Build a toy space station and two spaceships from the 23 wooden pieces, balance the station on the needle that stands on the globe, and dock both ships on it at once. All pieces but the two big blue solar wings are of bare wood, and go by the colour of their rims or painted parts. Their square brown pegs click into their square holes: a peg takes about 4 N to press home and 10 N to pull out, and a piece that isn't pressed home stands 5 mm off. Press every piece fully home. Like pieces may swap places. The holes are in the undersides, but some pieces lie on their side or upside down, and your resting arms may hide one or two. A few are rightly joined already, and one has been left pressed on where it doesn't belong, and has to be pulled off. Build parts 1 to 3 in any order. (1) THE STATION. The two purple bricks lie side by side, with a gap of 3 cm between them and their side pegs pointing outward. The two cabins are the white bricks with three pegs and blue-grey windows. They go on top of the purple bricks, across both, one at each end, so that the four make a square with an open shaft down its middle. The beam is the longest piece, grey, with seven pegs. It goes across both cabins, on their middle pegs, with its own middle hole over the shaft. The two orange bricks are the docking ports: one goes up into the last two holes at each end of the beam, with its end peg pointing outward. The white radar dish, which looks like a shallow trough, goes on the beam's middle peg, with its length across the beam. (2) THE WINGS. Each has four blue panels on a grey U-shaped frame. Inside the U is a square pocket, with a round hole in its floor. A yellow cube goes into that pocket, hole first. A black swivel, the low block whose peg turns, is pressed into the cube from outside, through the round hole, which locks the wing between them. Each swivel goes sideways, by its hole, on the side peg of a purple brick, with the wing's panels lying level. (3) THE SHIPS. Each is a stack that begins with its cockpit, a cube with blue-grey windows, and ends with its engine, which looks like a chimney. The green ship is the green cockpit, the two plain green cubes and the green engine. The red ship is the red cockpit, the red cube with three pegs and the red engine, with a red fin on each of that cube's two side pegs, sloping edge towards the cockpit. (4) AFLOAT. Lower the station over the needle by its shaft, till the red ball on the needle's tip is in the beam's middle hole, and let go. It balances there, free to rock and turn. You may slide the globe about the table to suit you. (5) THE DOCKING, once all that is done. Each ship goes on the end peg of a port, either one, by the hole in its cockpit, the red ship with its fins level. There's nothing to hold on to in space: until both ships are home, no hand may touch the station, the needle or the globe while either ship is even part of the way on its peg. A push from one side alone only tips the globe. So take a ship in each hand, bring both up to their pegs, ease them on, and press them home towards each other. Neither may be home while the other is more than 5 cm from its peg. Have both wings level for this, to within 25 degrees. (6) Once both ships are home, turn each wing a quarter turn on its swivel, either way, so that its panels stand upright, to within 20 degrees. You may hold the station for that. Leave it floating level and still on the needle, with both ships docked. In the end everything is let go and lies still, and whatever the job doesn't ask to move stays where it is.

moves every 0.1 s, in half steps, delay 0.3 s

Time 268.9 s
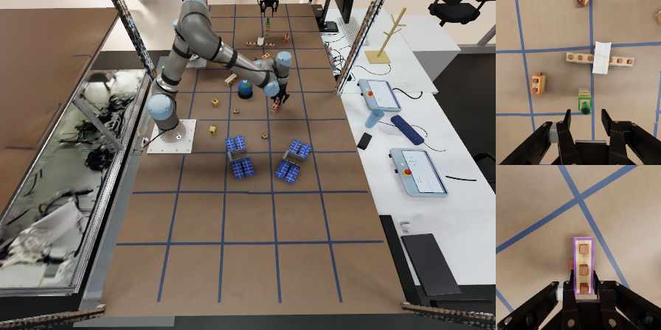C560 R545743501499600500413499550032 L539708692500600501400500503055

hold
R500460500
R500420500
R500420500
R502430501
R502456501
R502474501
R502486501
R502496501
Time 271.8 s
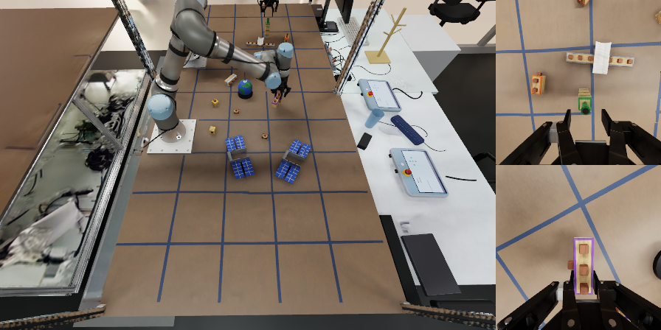C560 R546733504499600500410499543032 L539708692500600501400500503055

R507474619500402500490
R503472628500396500490
R500470635500390500490
R495468637500388500490
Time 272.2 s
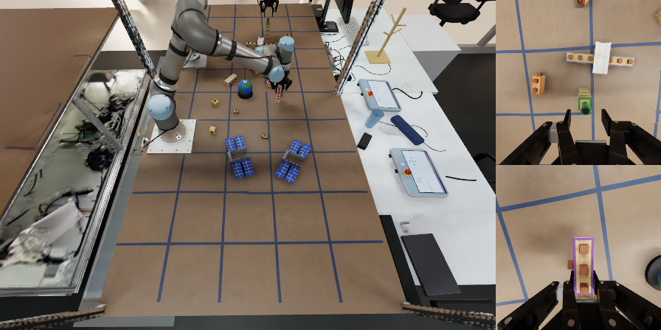C560 R547730514499600500401499513032 L539708692500600501400500503055

R489468639500388500490
R486468638500388500490
R481470634500392500490
R479472628500398500490
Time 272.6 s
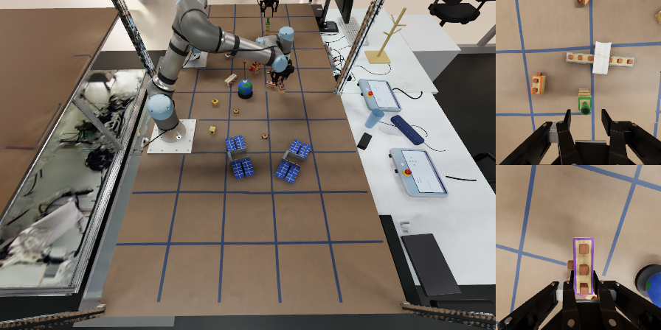C560 R547727530499600500405499469032 L539708692500600501400500503055

R477474619500406500490
R475476607500414500490
R477480593500426500490
R479484574500440500490
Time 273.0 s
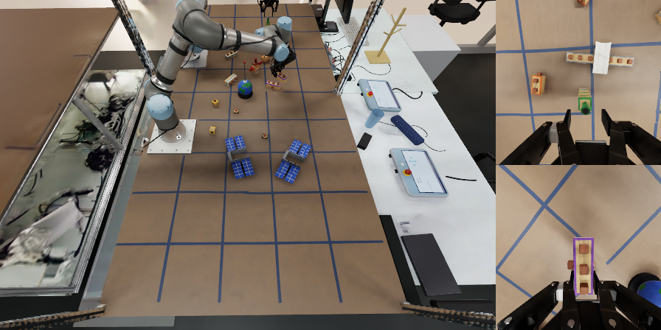C560 R545723546500600500429499430032 L539708692500600501400500503055

R485488555500458500490
R489492535500472500490
R494496519500484500490
R498498510500492500490
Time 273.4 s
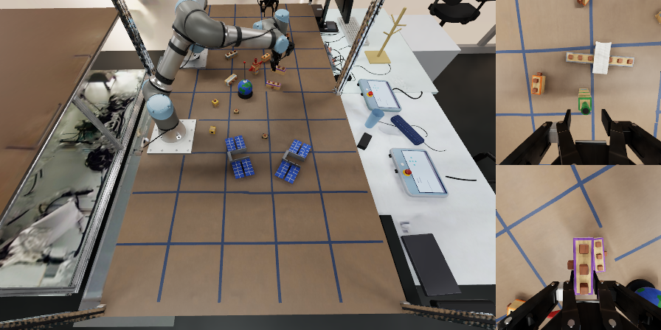C560 R542720557500600500454500411032 L539708692500600501400500503055

R498500506
hold
hold
hold
